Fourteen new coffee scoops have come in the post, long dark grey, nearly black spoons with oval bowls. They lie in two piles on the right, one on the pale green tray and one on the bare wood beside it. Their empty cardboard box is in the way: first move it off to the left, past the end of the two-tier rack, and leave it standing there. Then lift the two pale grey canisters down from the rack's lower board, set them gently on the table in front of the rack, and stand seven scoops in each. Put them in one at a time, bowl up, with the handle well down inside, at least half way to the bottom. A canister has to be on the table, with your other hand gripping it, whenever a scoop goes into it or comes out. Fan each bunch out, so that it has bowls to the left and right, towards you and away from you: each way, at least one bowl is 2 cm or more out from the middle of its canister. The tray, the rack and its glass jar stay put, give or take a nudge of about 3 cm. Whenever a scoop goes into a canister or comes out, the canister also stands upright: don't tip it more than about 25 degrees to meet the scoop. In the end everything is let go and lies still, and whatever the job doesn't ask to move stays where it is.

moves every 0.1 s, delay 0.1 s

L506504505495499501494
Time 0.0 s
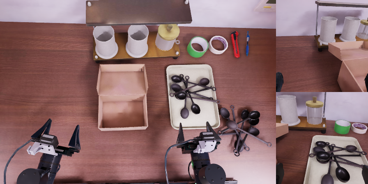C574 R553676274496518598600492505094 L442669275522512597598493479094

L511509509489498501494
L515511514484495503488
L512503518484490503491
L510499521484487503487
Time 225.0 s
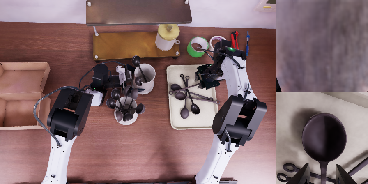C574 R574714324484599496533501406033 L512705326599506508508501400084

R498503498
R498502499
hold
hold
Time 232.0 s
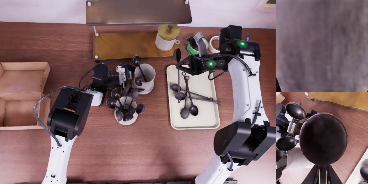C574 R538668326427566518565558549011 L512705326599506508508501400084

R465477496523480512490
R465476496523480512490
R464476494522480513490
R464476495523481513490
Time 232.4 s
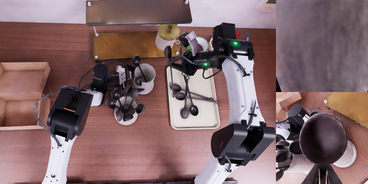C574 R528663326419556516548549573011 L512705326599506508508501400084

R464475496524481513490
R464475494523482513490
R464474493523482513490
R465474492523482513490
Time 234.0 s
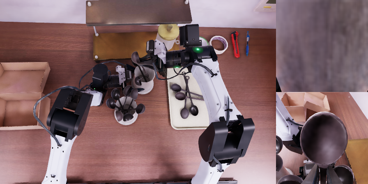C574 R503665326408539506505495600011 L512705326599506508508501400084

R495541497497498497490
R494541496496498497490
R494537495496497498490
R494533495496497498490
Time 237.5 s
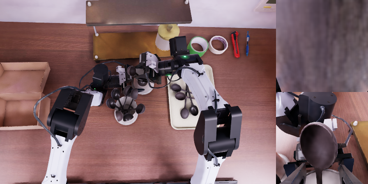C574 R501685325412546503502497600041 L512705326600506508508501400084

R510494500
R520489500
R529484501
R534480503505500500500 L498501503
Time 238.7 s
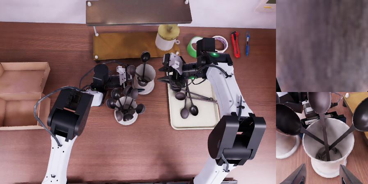C574 R525682321420559510517505598039 L513705326599506508508501400084

R542512490492521484494
R542512490492522485500
R542512490492523485500
R542511490493523485500
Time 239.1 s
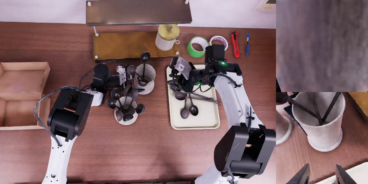C574 R536687318433571520537509593032 L513705326599506508508501400084

R542511490493524486500
R542511490494524486500
R542512489494525487500
R540511489495524488500
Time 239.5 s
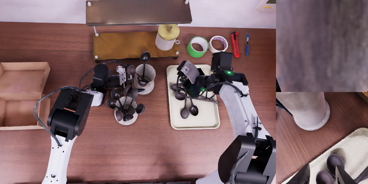C574 R548692316450582529559508580032 L513705326599506508508501400084

R531507491496519490500
R528505492497517491500
R526504493498515492500
R526503492499515493500
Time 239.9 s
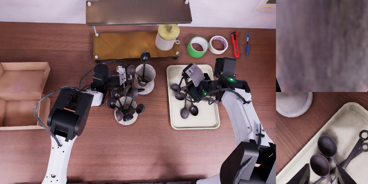C574 R554695314460586532571506570032 L513705326599506508508501400084

R524502493499513494500
R519500494499510495500
R517500495500508495500
R516500495500508495500
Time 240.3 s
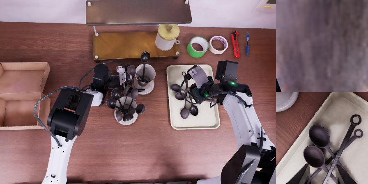C574 R558696313468588534578504562032 L513705326599506508508501400084

R517500494500508495500
R518499494500509495500
R518499494501509495500
R515498495501507496500
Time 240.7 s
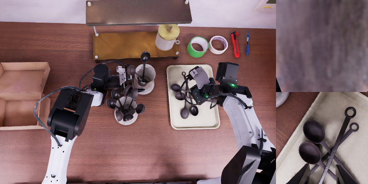C574 R561697312473589536582502557032 L513705326599506508508501400084

R512497495500505497500
R510497496501503497500
R509497496501503498500
R509497496501502498500
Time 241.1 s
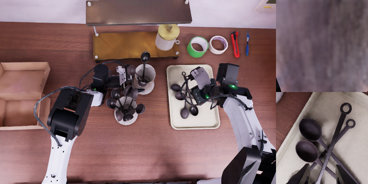C574 R562698312474590536584502555032 L513705325599506508508501400084

R509496496501502498500
R507496497
R504498498
R502500499
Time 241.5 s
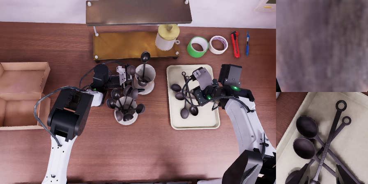C574 R564696311476590538585500553032 L513705325599506508508501400084

hold
hold
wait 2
R500501496497506499500
R500501493494511498500
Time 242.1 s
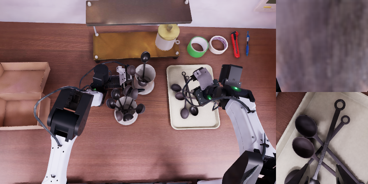C574 R564697311477590538585500552032 L513705325599506508508501400084

R500501491492517498492
R500499491492520497492
R498499493493517497500
R499499494494518497500
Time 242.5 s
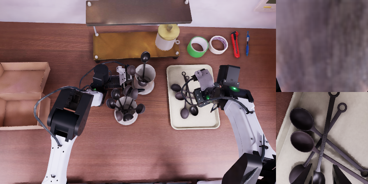C574 R565697308484593533592501540025 L513705325599506508508501400084

R500498494494519497500
R499497496496514497500
R499496500499509498500
R499495503501505499500
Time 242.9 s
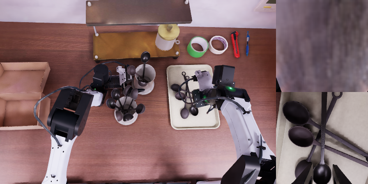C574 R565698305491595529597501526025 L513705325599506508508501400084

R498495503
R497496503
R496496503
R497496503
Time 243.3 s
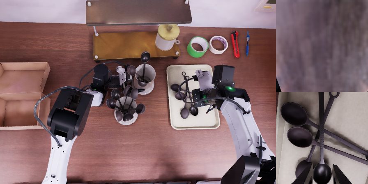C574 R566698305492595529597501523025 L513705325599506508508501400084

R498497503
R499497502
R499497502
R500497502
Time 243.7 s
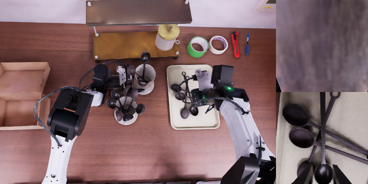C574 R565697305493595529598501522025 L513705325599506508508501400084

R500498502
R500498502
R500498502
hold
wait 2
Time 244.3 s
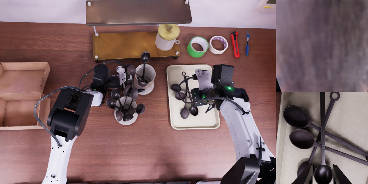C574 R565697306493595530598500522025 L513705325599506508508501400084

hold
R499513500
R498524499
R498532496498499500500
R498537488494499500500
R498537488494499500500
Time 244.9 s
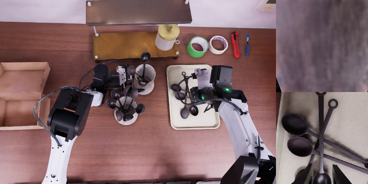C574 R565699309493593535597499523025 L513705325599506508508501400084

R499535488494499501500
R499533488493499501500
R499531488494499501500
R499529489494500500500
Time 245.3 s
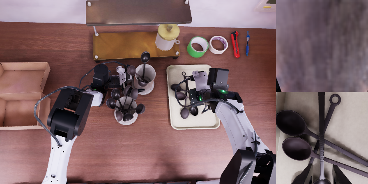C574 R565704309493594535597499523025 L513705325599506508508501400084

R500529488494500500500
R500528488494500500500
R500527487494499501500
R500526488493499501500
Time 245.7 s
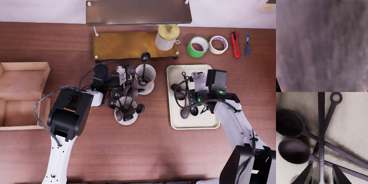C574 R565707309493593535597498523025 L513705325599506508508501400084

R500523488494499501500
R501521489494500500500
R501519489495500500500
R501518489495500500500
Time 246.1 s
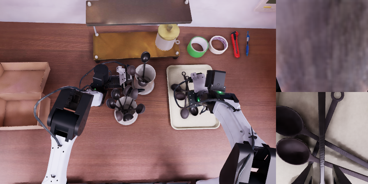C574 R564708309493594534597499523025 L513705325599506508508501400084

R501519489495500500500
R500519489494499501500
R500516490495500501500
R501509494
R501503497
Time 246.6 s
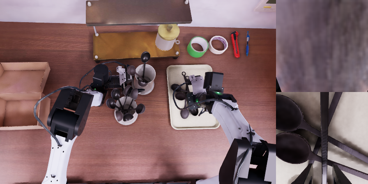C574 R564712306493595530597500523025 L513705325599506508508501400084

hold
hold
R500501500500500500475
R500501500500500500475
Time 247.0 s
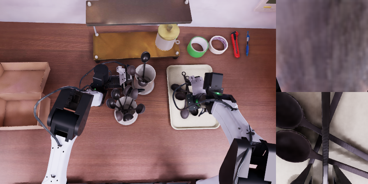C574 R564713306493595530597500523018 L513705325599506508508501400084

R500500500500500500490
R500500500500500500490
R500501500500500500490
R500497501
R500494503
R500487503
R501481505
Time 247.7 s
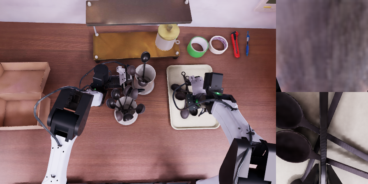C574 R564713305492596528597501523011 L513705325599506508508501400084

R501470508
R501459511504500499490
R501453510506500499490
R502449510508500499490
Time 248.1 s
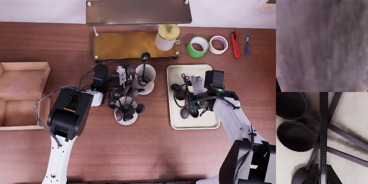C574 R564709303492597523597503523011 L513705325599506508508501400084

R502458511508500499490
R501470511507500499490
R501479509506500499490
R501482507505500500490
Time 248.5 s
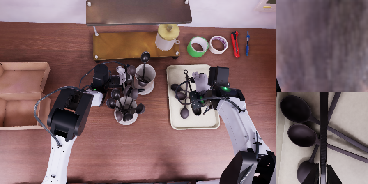C574 R564702304492596525597502523011 L513705325599506508508501400084

R501482507505500500490
R501482507505500500490
R501483507505500499490
R501488506504500499490
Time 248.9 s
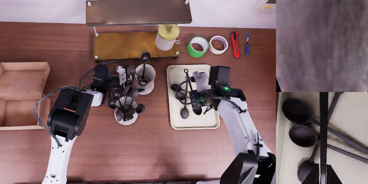C574 R564699305492596527597501523011 L513705325599506508508501400084

R500495502
hold
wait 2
R496496499499504505490
R493492498498508510490
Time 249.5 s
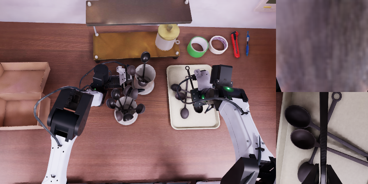C574 R564697306493595529597500523011 L513705325599506508508501400084

R489486499498513515490
R485482500498517519490
R483480501498519522490
R482479501497519523490
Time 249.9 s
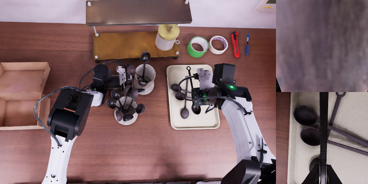C574 R561693304483595527598514511011 L513705325599506508508501400084

R481479501495519523490
R480480501494519524490
R479480503493519524490
R479481502492519524490
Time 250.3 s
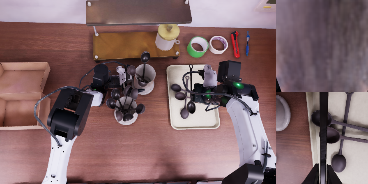C574 R557687304471592527595532494011 L513705325599506508508501400084

R478481503491519523490
R477483503489519523490
R477483504487518523490
R476485504486517523490
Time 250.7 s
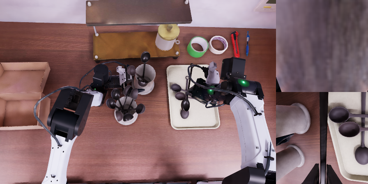C574 R551680304458587527584548475011 L513705325599506508508501400084

R475487506484517523490
R474490506482516523490
R473489507481516523490
R471488508481515523490
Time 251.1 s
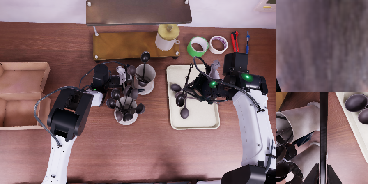C574 R545673306444579524565560453011 L513705325599506508508501400084

R468487508480514522490
R467487509479513522490
R467488509478512522490
R467488510477512522490
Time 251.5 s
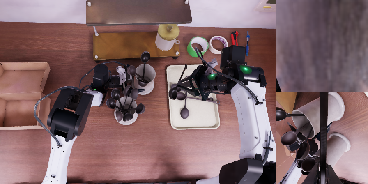C574 R538668308434572521549562438011 L513705325599506508508501400084

R466488511476512521490
R466487511476511520490
R466487511475510520490
R466488512474510520490
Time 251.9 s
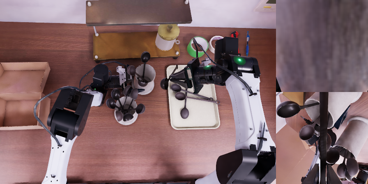C574 R530662312424563517530557424011 L513705325599506508508501400084

R465488513472509519490
R465488512471508519490
R465488513471507518490
R465488513471507518490
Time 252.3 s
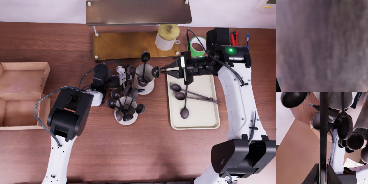C574 R521656317416553512515543411011 L513705325599506508508501400084

R465488513470506518490
R465488513468505517490
R470503512472504514490
R474518509476503511490
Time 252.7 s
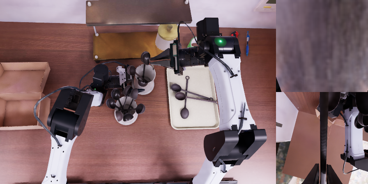C574 R511650322409542506504524403011 L513705325599506508508501400084

R483536505482502506490
R490550500484501503490
R494558498488501500490
R495557498491500499490
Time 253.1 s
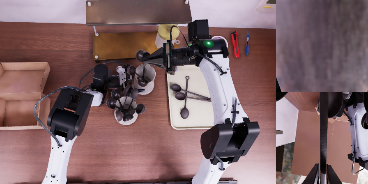C574 R507658325407537506500516401011 L513705325599506508508501400084

R495543496492500499490
R495539496493500499490
R495540496494500498490
R496540495493499498490
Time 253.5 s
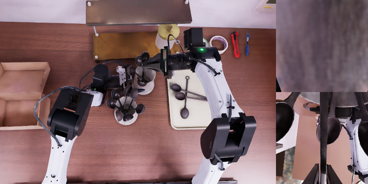C574 R507669325408539506500515401011 L513705325599506508508501400084

R496535495493499498490
R496534496494499499490
R495535495495499499490
R495535495494499499490
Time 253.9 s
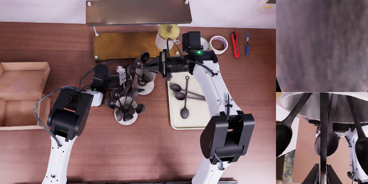C574 R507673325409541507499516401011 L513705325599506508508501400084

R495533494493499499490
R495531494493499499490
R495531494493499500490
R496531494494499500490
